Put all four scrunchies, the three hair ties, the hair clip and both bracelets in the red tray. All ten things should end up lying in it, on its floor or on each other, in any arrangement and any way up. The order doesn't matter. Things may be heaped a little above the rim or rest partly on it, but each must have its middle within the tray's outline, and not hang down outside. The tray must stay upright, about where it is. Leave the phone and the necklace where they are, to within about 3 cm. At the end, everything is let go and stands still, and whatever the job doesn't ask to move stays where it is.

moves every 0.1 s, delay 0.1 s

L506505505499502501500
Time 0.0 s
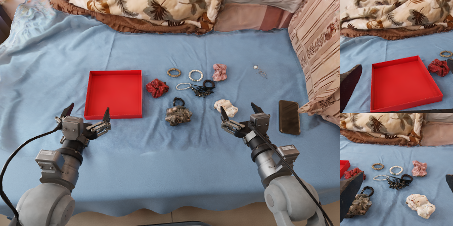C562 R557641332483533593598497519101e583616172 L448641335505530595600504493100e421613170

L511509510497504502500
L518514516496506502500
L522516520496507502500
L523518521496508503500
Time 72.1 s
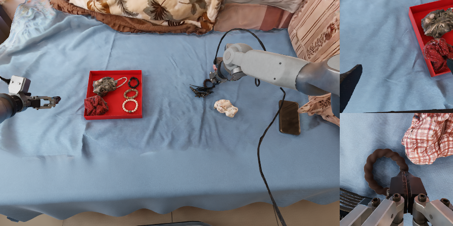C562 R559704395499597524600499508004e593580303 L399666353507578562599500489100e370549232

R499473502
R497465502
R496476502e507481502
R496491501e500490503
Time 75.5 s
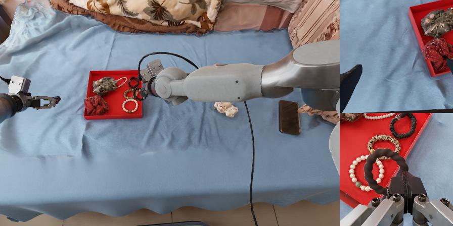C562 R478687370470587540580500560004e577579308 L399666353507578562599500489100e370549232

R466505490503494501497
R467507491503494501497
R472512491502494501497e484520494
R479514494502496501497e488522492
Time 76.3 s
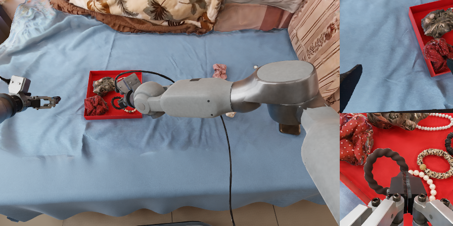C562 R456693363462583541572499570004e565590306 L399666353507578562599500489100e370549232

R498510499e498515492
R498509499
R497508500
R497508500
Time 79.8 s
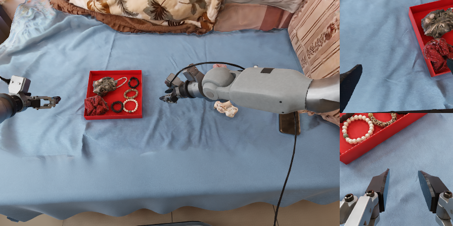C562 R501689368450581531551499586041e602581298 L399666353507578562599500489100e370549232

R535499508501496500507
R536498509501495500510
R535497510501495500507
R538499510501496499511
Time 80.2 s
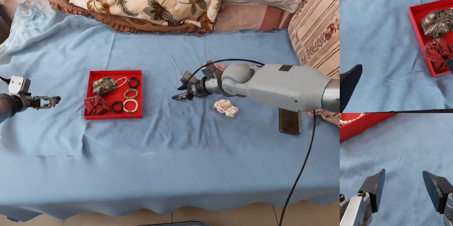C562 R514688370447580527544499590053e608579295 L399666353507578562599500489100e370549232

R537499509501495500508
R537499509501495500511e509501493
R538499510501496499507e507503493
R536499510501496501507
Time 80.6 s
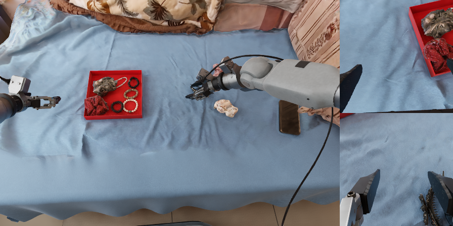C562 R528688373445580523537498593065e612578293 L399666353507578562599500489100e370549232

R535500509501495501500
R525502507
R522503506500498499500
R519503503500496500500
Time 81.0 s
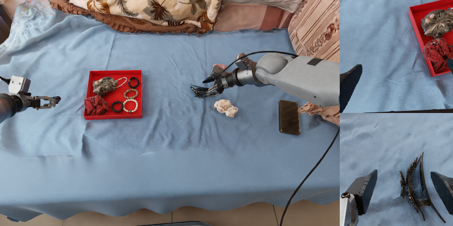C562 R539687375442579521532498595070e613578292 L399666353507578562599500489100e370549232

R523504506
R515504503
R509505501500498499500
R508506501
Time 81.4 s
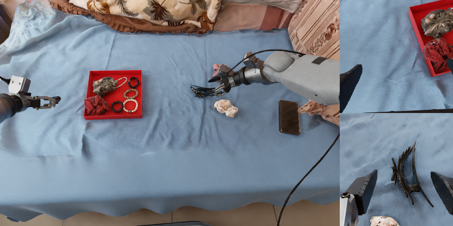C562 R546688377442579520530498595070e612579293 L399666353507578562599500489100e370549232

R509507502
R508507501500499500500
R506506501
R507505502
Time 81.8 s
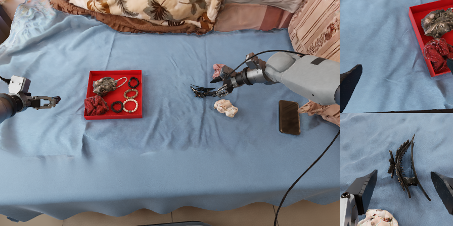C562 R549690378441579519528498596070e610581293 L399666353507578562599500489100e370549232

R507504503500499500500
R504503502
R501502502
hold
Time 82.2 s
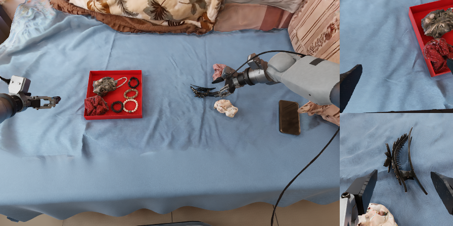C562 R551692378441579518527498596070e608583294 L399666353507578562599500489100e370549232

hold
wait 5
R490508500
R480516500
R476522501
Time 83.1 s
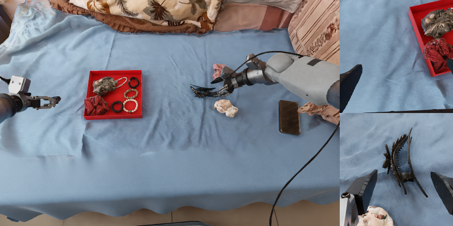C562 R549694379441579518527498596070e605584295 L399666353507578562599500489100e370549232

R480524504
R488519505501500499495
R493514504500500499495
R500507504500501499484
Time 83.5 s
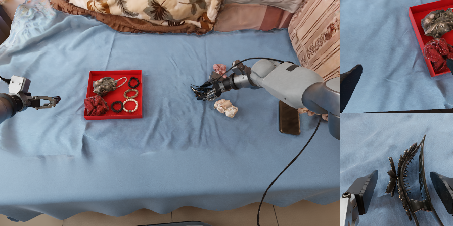C562 R540702379441579517526498597068e597591297 L399666353507578562599500489100e370549232

R502503502500501500484
R503501501500501500484
R502501500500500500484
R500500500500500500484
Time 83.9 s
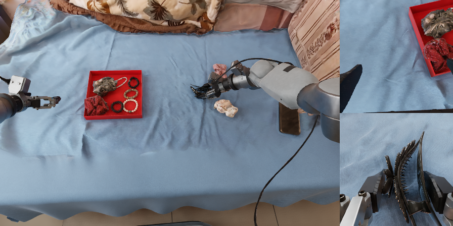C562 R540703380441579518527498596049e594592297 L399666353507578562599500489100e370549232

R500500500500500500484
R500500500500500500492
R500500500500500500492
R500493500500500500492
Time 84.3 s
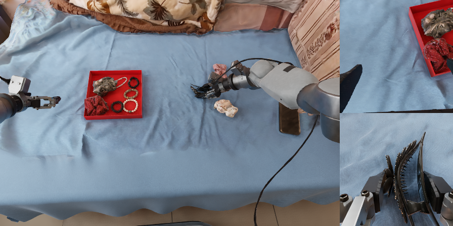C562 R540703380441579518527498596046e594592297 L399666353507578562599500489100e370549232

R500485500
R500473501
R499465501
R497476500
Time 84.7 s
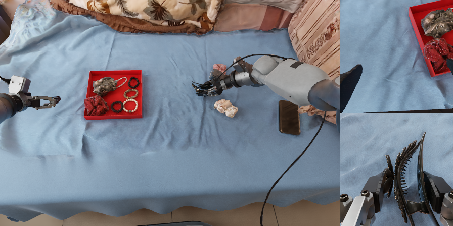C562 R541696380441579518528498596046e600587297 L399666353507578562599500489100e370549232

R497491500e507497497
R498501498e502503497
hold
hold
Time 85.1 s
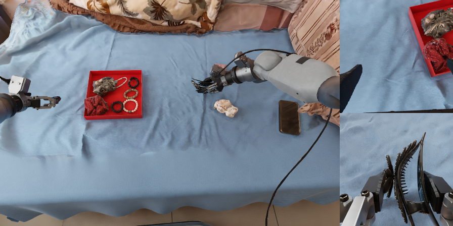C562 R539692380441579518527498596046e604585296 L399666353507578562599500489100e370549232

R502500500
hold
hold
hold
hold
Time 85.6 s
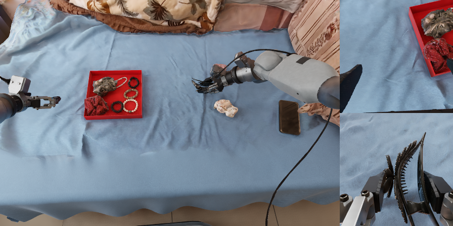C562 R540692380441579518527498596046e604584296 L399666353507578562599500489100e370549232

R492499498500502500490
R484498497500503500490
R470496493499503501490
R463495493499505502490
R461494491499505502490
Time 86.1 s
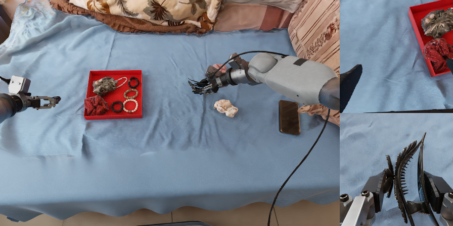C562 R534692379443579521532499595046e605584295 L399666353507578562599500489100e370549232

R462495490499505502490
R462495490499505502490
R462496489499505502490e500509495
R462496489499505502490e498512495
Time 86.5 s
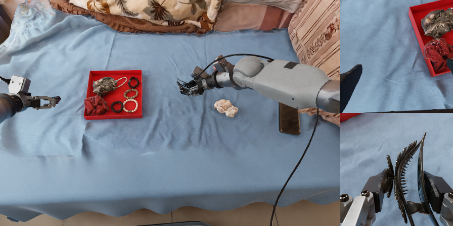C562 R520691377444579525541500591046e606584295 L399666353507578562599500489100e370549232

R461495489499505502490
R460495490499505502490
R460495489499504502490
R462496489499505502490
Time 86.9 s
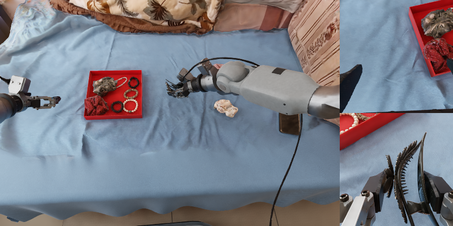C562 R507690374445579529548501587046e604588294 L399666353507578562599500489100e370549232

R462496490499505502490
R461496489499505502490
R462496489499505502490e486517498
R463496489498505502490e485517498
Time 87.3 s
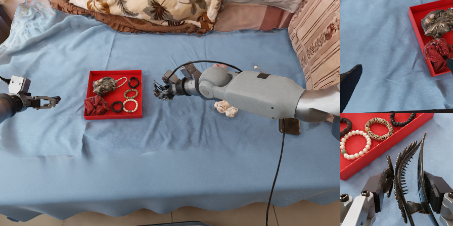C562 R493689371447578533556503583046e599592294 L399666353507578562599500489100e370549232

R463496490498505502490
R462495491499505502490
R462496490499505502490
R463497489499505501490
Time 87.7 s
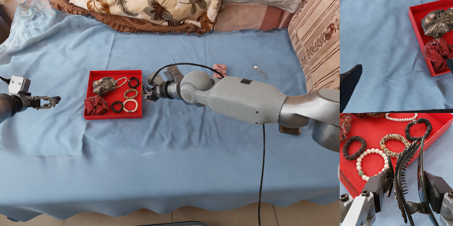C562 R479687368449578536562505578046e592598294 L399666353507578562599500489100e370549232

R464497490499506501490
R463497490499506502490
R464498489498505502490
R465501490498505501490
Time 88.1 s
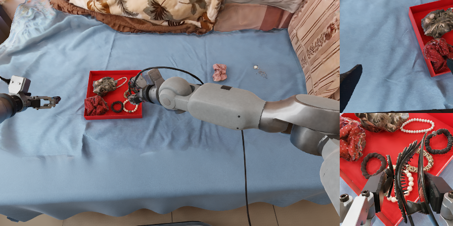C562 R465686365451578539569507572046e583604294 L399666353507578562599500489100e370549232

R466503493499506501490
R469508492499506501490
R475511493499505501490e475505500
R482511495499504501490e480502501
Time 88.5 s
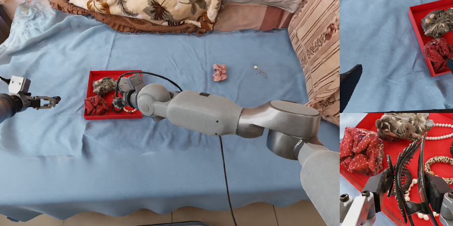C562 R452688362453578542574509566046e572608293 L399666353507578562599500489100e370549232

R490511498
R493511499
R495512498
R496510498
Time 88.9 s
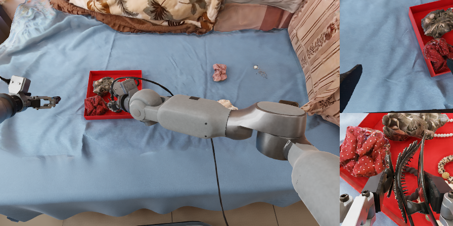C562 R448692361454578543576509564046e566609293 L399666353507578562599500489100e370549232

R496508498
R496507498
R495507498
R497505499
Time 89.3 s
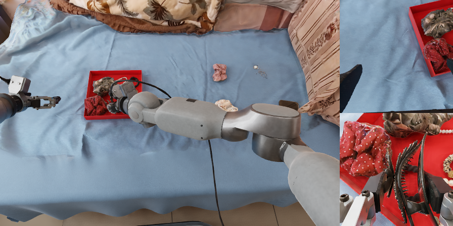C562 R447695361454578543576509564046e564610292 L399666353507578562599500489100e370549232

R498504499500500500522
R498503499500500500522
R498502498500500500516
R498501498
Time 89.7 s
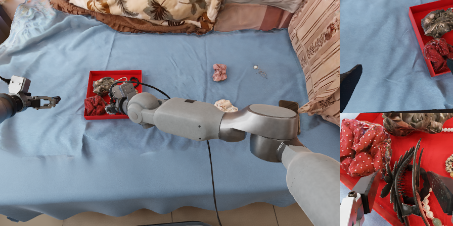C562 R447697361454578543576509564064e563610292 L399666353507578562599500489100e370549232

R498501498
R499501498
R499501499
hold
hold
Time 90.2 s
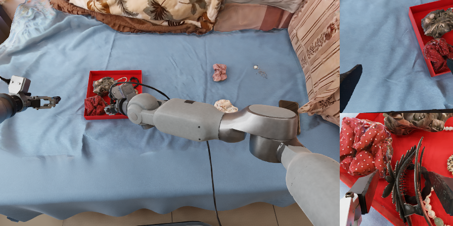C562 R446697361454578543576509564066e563611292 L399666353507578562599500489100e370549232

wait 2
R504492498
R507485496
R514478494
R520474494
R526478495500500500500
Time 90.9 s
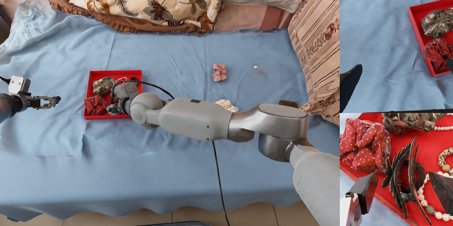C562 R451692359455578543576509564066e569610292 L399666353507578562599500489100e370549232

R528481495501501500500
R529486496
R530490495
R532494496500500500500
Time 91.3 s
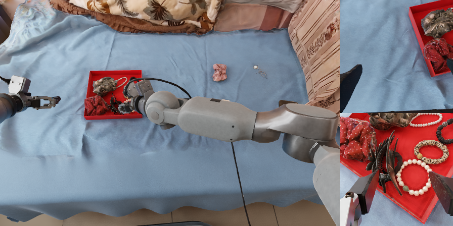C562 R464686358456578545577507563066e583607291 L399666353507578562599500489100e370549232

R532496496
R532497496500501499500
R533498497
R532499497
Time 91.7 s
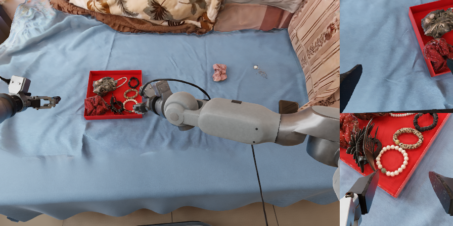C562 R478685357458579545578506562066e595605288 L399666353507578562599500489100e370549232

R534499498501500500500
R534500497501501499505
R532500495500501499505
R532499496500500500506
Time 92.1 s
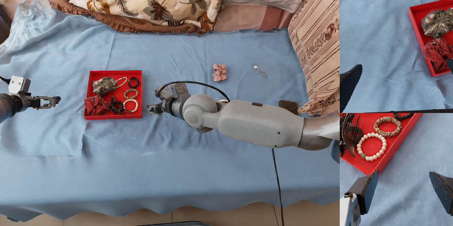C562 R492685356459579547579505561068e606601284 L399666353507578562599500489100e370549232

R533499497
R535500498500501499500
R534500497
R532500496501500500505
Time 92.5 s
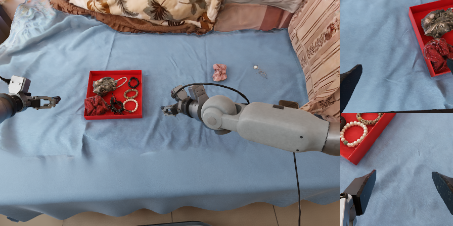C562 R505685356460579547580504560073e614597280 L399666353507578562599500489100e370549232

R534501497501501499505
R534501496500501499506
R533499497
R534500498500501499505
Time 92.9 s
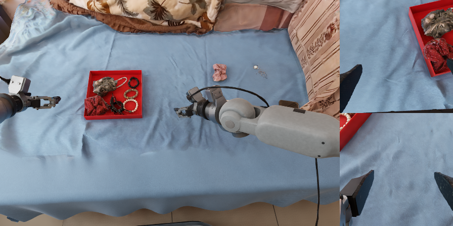C562 R520685355462578549580502560079e623592273 L399666353507578562599500489100e370549232

R534500498e517493481
R533500497e516493480
R535500498500501499500
R535499499501501499505
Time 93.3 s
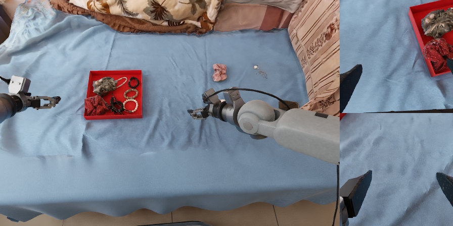C562 R534686354463579549581501559083e630588266 L399666353507578562599500489100e370549232

R534498499501501500505
R535500498500501499506
R535501498
R536502499501501499500
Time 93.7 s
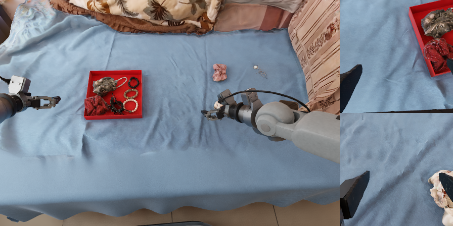C562 R548685354464579550581500558089e635583261 L399666353507578562599500489100e370549232

R537503499e509493483
R522503498
R519501501
R519501501
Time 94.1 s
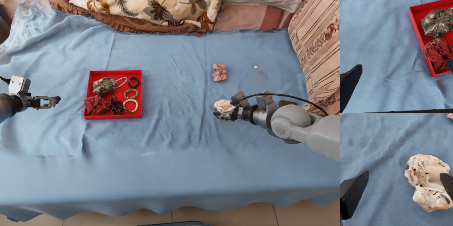C562 R559687353465579551582499558090e639580256 L399666353507578562599500489100e370549232

R525503502500502499500
R515502501
R509503500
R509505501
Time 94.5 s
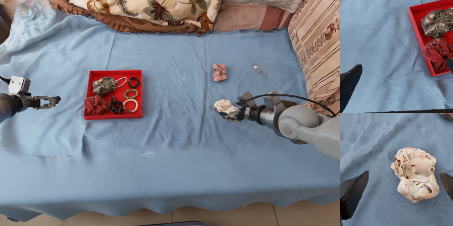C562 R566687353466579551582498557090e640578254 L399666353507578562599500489100e370549232

R511506501
R509505501
R507505501
R507505501
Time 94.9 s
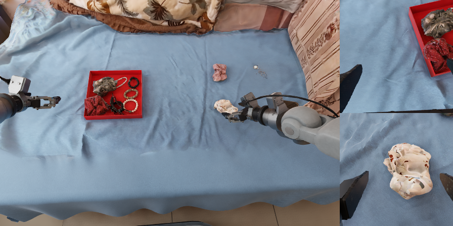C562 R569689354466579552582498557090e640579254 L399666353507578562599500489100e370549232

R506505500
R505503500
R502502500
hold
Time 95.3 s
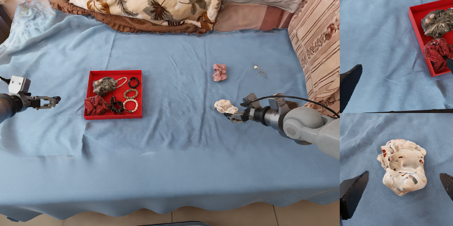C562 R571691354466579551583498556090e639579254 L399666353507578562599500489100e370549232

hold
hold
R494509505
R489518511
R488523515
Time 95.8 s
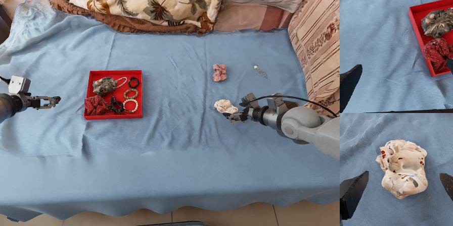C562 R570693356466579551582499557090e638581256 L399666353507578562599500489100e370549232

R492524516
R496519513500501499494
R497514509500500499494
R500507505500500499488
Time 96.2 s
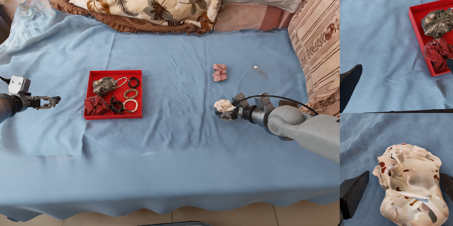C562 R565701361466579551582499557088e633588261 L399666353507578562599500489100e370549232

R501502502500500500488
R501499501501500500488
R501499501500500500488
R501500500500501500488
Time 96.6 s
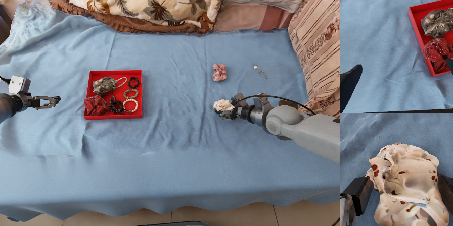C562 R565702362466579552582498557071e632589262 L399666353507578562599500489100e370549232

R500500500500501500488
R500500500500500500488
R500500500500500500488
R500500500500500500494
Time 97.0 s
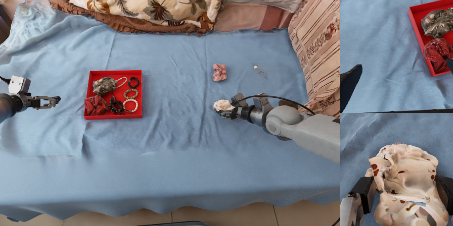C562 R565702362466579552582498557063e632589262 L399666353507578562599500489100e370549232

R500500501500500500494
R501492501500500500494
R501485500500500500504
R500472502
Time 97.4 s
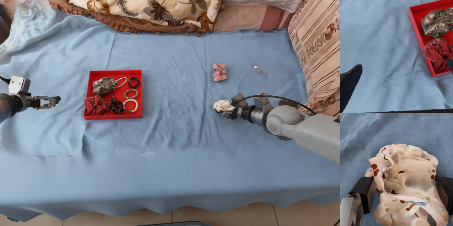C562 R566701361467579551582498557063e633588262 L399666353507578562599500489100e370549232

R498464503
R497474504
R496489503e502501496
R498499500e500504497
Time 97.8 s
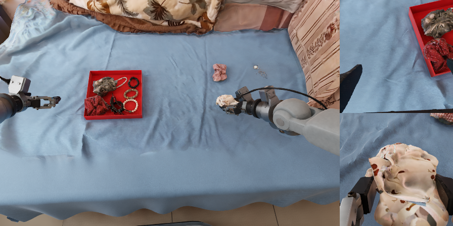C562 R566692362467579552582498557063e636583259 L399666353507578562599500489100e370549232

R498499500
R498499500
R498499501
R498499501
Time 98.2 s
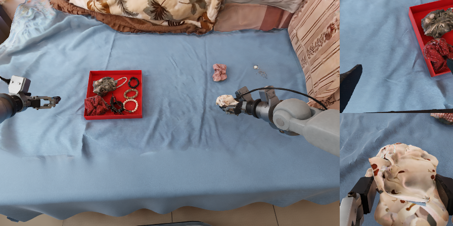C562 R566692362467579552583498556063e636584259 L399666353507578562599500489100e370549232

hold
hold
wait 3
R492499502
R483499504501499500500
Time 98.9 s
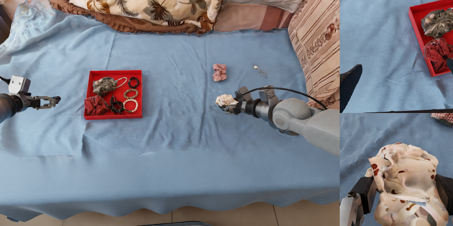C562 R565692362467579552582498557063e635584259 L399666353507578562599500489100e370549232

R472497508502497501500
R468497509502497501500
R468497510502498500500
R468497509502497500500
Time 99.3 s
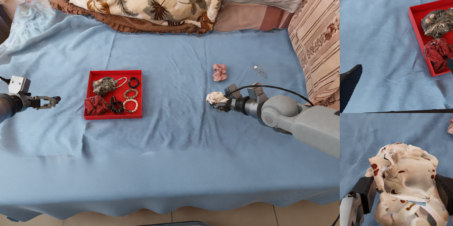C562 R554691365464577552580497559063e632588263 L399666353507578562599500489100e370549232

R467497509502497501500
R469498510502498501500e486516508
R469499509502498500500e485516508
R469499509502498501500
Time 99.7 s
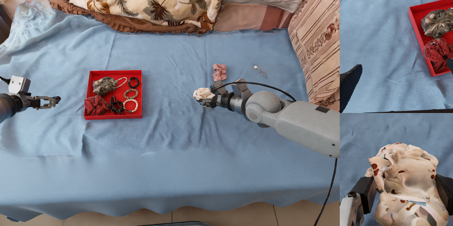C562 R541689368461576553578496563063e627592267 L399666353507578562599500489100e370549232

R468499508502497501500
R470498510502497500500
R469498510502498500500
R469499510502498500500
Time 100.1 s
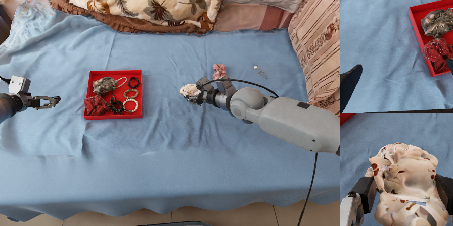C562 R526688372458573554575495566063e620598273 L399666353507578562599500489100e370549232

R469500509502497500500
R470499509502497500500e480513509
R470499509502498500500e479514508
R468499509501498501500
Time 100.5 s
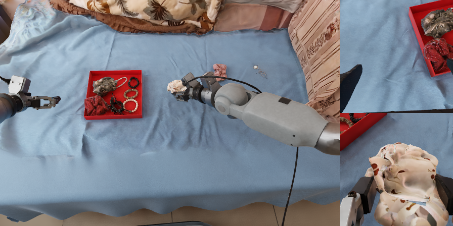C562 R512686376455571554572493569063e612602277 L399666353507578562599500489100e370549232

R469500509501498501500
R470499511502498500500
R469499509502497500500
R469499509502497500500
